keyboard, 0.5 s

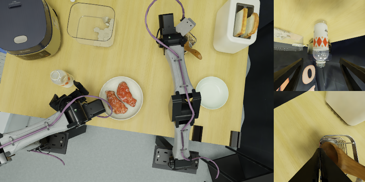R 198 958 349, 45 80 41, 70 -2 -72, 2. L -288 880 91, -46 62 64, -80 1 -60, 89. Camera 1052, 0 100 10, 100 0 0

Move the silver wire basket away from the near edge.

R> a1 f17 s4 k2 z29
